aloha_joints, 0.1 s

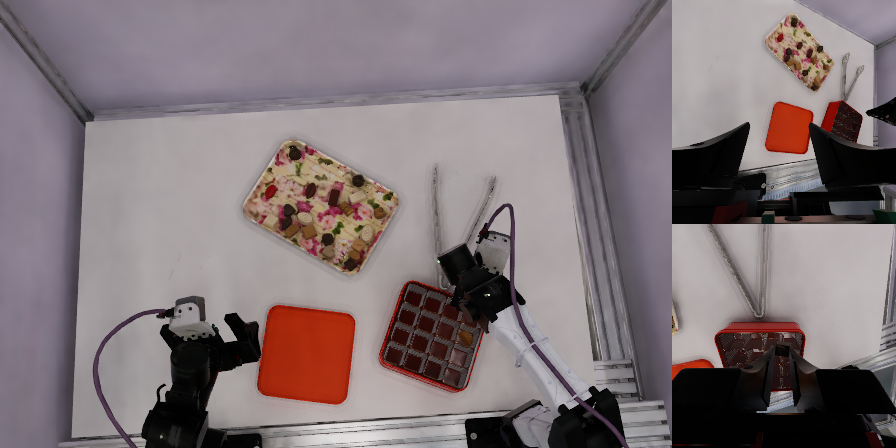R joints 24 82 62 -55 22 44, 265 -227 120, 37 -23 -90, -39 -92 8, 24. L joints -15 37 48 -45 -2 -26, 215 237 225, 80 -19 -57, 3 -93 36, 96. Camera 32 60 1455, 29 -2 -96, -7 -100 0
[-0.261, 0.649, 0.832, -0.780, -0.027, -0.460, 1.00, 0.423, 1.437, 1.090, -0.967, 0.381, 0.767, 0.25]

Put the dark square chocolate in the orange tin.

[-0.261, 0.649, 0.832, -0.780, -0.027, -0.460, 1.00, 0.398, 1.278, 0.892, -0.892, 0.319, 0.770, 0.05]
